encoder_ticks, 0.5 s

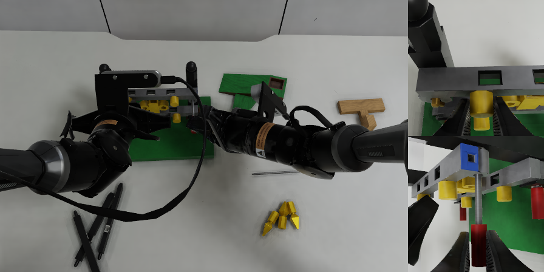R joints 28 113 -44 -43 -43 91, 343 -1 111, 44 78 -45, 2 -51 -86, 10. L joints -42 105 -44 -75 -34 41, 375 126 117, 77 2 -63, 3 -100 0, 15. Camera 11 -14 700, 47 0 -89, 1 -100 0
2362,3337,1549,1554,1564,3080,10,1573,3239,1546,1193,1666,2509,15

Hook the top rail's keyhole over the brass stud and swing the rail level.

2349,3351,1514,1521,1576,3107,0,1573,3239,1546,1193,1666,2509,0
